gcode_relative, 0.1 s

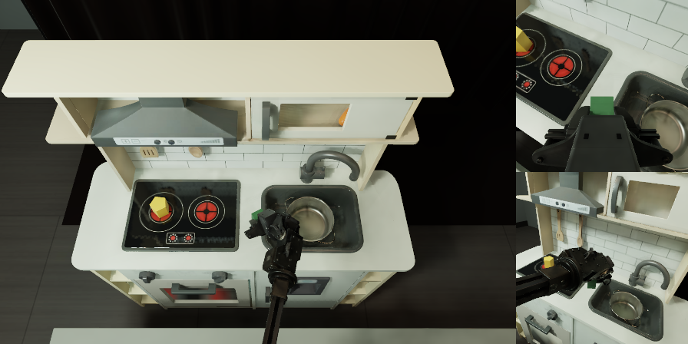R 316 -16 85, 56 29 -77, 45 -89 -1, 26. Camera 0 0 837, 51 -2 -86, -3 -100 0

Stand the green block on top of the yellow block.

G91 G1 X3.9 Y8.1 Z0.8 A0.1 B-0.2 C-0.7 S18.6
